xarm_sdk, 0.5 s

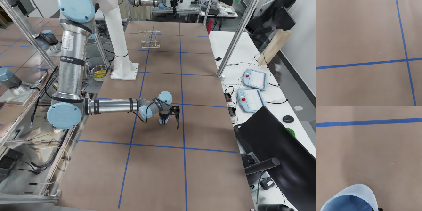R 430 -644 104, -1 7 -100, -1 -100 -7, 4. L 511 628 289, 19 -19 -96, -12 -98 17, 88. Camera 419 -1139 1000, -3 58 -82, 100 6 0
right.set_servo_cartesian([430.3, -644.5, 103.9, -175.9, 0.4, -0.7])
right.set_gripper_position(42)
left.set_servo_cartesian([510.7, 627.9, 288.7, 170.0, -12.0, -5.1])
left.set_gripper_position(850)

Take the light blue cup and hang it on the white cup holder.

right.set_servo_cartesian([430.3, -543.6, 182.2, -167.0, 0.0, -0.7])
right.set_gripper_position(1)
left.set_servo_cartesian([492.0, 514.2, 317.7, 158.8, -13.1, -3.1])
